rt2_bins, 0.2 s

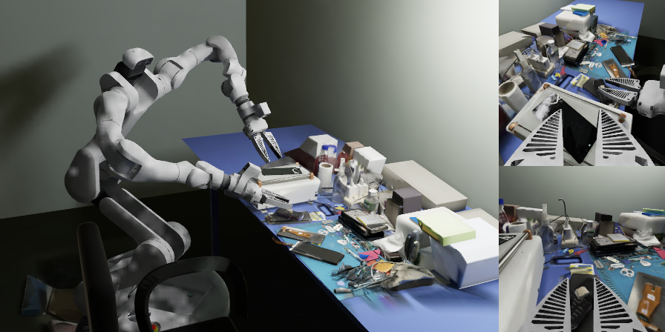R 599 4 64, 79 45 -41, 50 -87 0, 39. L 499 144 187, 59 -25 -77, -39 -92 -1, 61. Camera 1066 -1665 841, -32 88 -34, 94 34 0

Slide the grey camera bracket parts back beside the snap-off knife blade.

0 119 123 147 128 128 128 171 128 128 128 128 128 128 124
